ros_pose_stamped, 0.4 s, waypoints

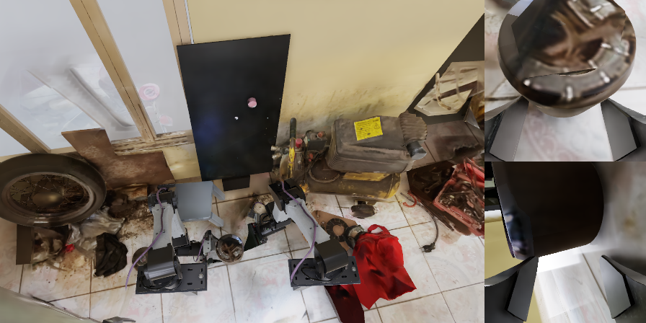R 166 -18 49, -25 88 -41, 26 -34 -90, 76. L 155 113 47, 4 -94 -34, -100 -5 2, 87. Camera -112 34 1413, 46 -3 -89, -4 -100 1
right_pose: {position: {x: 0.1663, y: -0.0185, z: 0.0492}, orientation: {x: -0.818, y: -0.184, z: 0.033, w: 0.544}}
right_gripper: {position: 0.0758}
left_pose: {position: {x: 0.1551, y: 0.1129, z: 0.0466}, orientation: {x: 0.596, y: -0.559, z: 0.412, w: 0.402}}
left_gripper: {position: 0.0870}

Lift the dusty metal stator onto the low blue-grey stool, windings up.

right_pose: {position: {x: 0.1612, y: -0.0253, z: 0.0530}, orientation: {x: -0.816, y: -0.176, z: 0.043, w: 0.549}}
right_gripper: {position: 0.0765}
left_pose: {position: {x: 0.1532, y: 0.1268, z: 0.0341}, orientation: {x: 0.624, y: -0.561, z: 0.393, w: 0.376}}
